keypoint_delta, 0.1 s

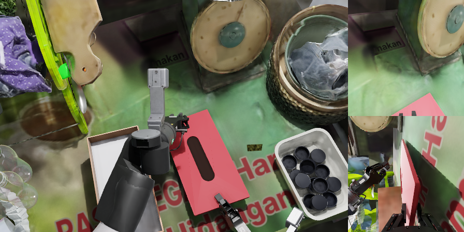R 113 1056 214, -51 25 82, 13 97 -21, 17. L 5 1023 425, 21 77 60, 98 -20 -8, 16. Camera 1101, 0 92 39, 100 0 0

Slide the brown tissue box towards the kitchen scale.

R500500500502516496498484504 L490459466482493516491490512
